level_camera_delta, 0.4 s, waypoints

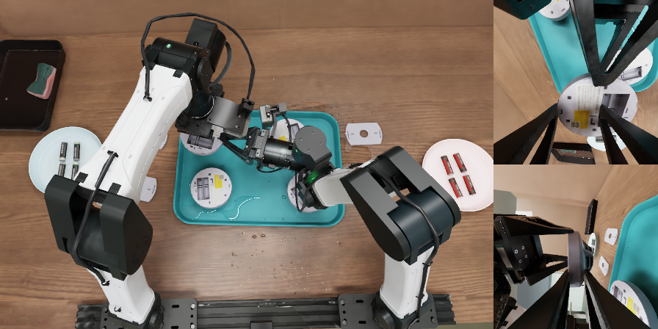R -52 663 287, -97 1 26, 4 99 12, 21. L -93 645 320, 2 99 13, -25 13 -96, 53. Camera 809, -1 94 33, 100 1 0

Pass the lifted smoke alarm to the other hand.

R500501500500500500516 L502500500500500498459
